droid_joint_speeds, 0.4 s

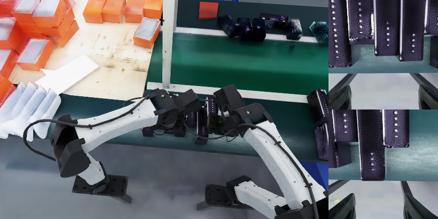R joints 25 65 61 -67 1 27, 214 -163 173, 29 11 -95, -1 -99 -12, 50. L joints -56 92 82 -69 -14 -56, 215 13 170, 30 -2 -95, 2 -100 2, 70. Camera -102 6 858, 48 3 -88, 9 -100 1

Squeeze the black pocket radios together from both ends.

[0.00, -0.01, 0.00, 0.00, -0.01, 0.00, 0.50, 0.01, -0.02, -0.02, 0.01, 0.01, 0.01, 0.29]
